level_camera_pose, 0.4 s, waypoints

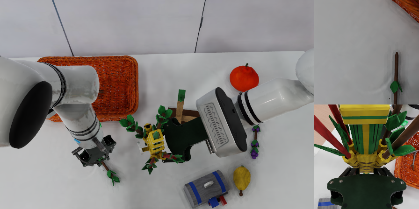R -4 560 218, -76 65 -9, -33 -26 91, 24. L -136 692 244, 2 100 0, 78 -1 63, 18. Camera 764, 0 87 50, 100 0 0
R499640304424565491467474591024 L466673311502600500578499563018

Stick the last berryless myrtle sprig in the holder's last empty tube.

R499640304425565491467474591000 L466688311500600500578500562019
